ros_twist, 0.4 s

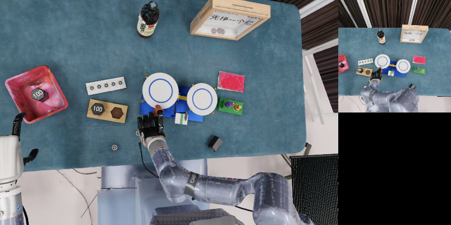R 412 90 136, 95 -32 -1, -1 1 -100, 5, tips -10 102 112, -26 115 136, -29 76 89, -43 78 74, -58 79 61. L 330 454 198, 48 -39 -79, 87 10 48, 104, tips 11 65 141, 23 160 143, 23 80 76, 40 82 68, 57 81 60. Camera 350 246 894, 5 -25 -97, -3 -97 25

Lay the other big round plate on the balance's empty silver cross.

right_twist: {linear: {x: 0.008, y: 0.009, z: -0.030}, angular: {x: -0.02, y: -0.02, z: 0.00}}
right_gripper: {position: 0.000}
right_thumb: {thumb_x: 0.000, thumb_y: 0.000, thumb_z: 0.000}
right_index: {index_x: 0.000, index_y: 0.000, index_z: 0.000}
right_middle: {middle_x: 0.000, middle_y: 0.000, middle_z: 0.000}
right_ring: {ring_x: 0.000, ring_y: 0.000, ring_z: 0.000}
right_little: {little_x: 0.000, little_y: 0.000, little_z: 0.000}
left_twist: {linear: {x: 0.000, y: 0.000, z: 0.000}, angular: {x: 0.00, y: 0.00, z: 0.00}}
left_gripper: {position: 0.104}
left_thumb: {thumb_x: 0.000, thumb_y: 0.000, thumb_z: 0.000}
left_index: {index_x: 0.000, index_y: 0.000, index_z: 0.000}
left_middle: {middle_x: 0.000, middle_y: 0.000, middle_z: 0.000}
left_ring: {ring_x: 0.000, ring_y: 0.000, ring_z: 0.000}
left_little: {little_x: 0.000, little_y: 0.000, little_z: 0.000}
